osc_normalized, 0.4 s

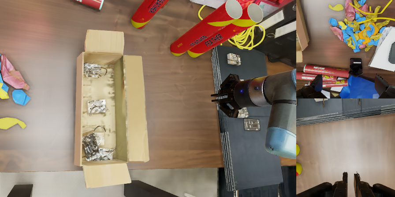R 423 -274 188, 6 4 -100, -100 3 -6, 13. L 376 372 437, 48 2 -87, -3 100 0, 88. Camera 275 228 849, 18 -37 -91, 2 -93 38

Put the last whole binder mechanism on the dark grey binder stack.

[0.078, 0.684, 0.039, -0.106, -0.186, -0.033, 0.71, 0.000, 0.000, 0.000, 0.000, 0.000, 0.000, -1.00]
